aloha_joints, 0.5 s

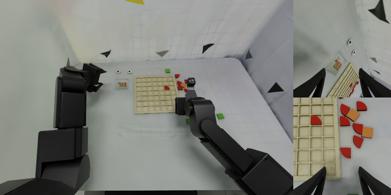R joints -5 18 39 -107 -10 -40 70, 481 -139 41, 53 0 -85, 2 -100 1, 57. L joints 16 -7 4 94 55 53 -61, 600 232 80, 60 -36 -71, 62 -36 70, 59. Torso joints 60. Base. Camera 220 24 555, 50 0 -87, 0 -100 0
[0.281, -0.120, 0.073, 1.636, 0.953, 0.924, -1.058, 0.59, -0.091, 0.318, 0.679, -1.861, -0.170, -0.702, 1.216, 0.57, 0.060, 0.000, 0.000, 0.000]

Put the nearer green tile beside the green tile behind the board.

[0.281, -0.120, 0.073, 1.636, 0.953, 0.924, -1.058, 0.60, 0.114, 0.384, 0.679, -1.983, -0.159, -0.741, 1.089, 0.58, 0.060, 0.000, 0.000, -0.001]
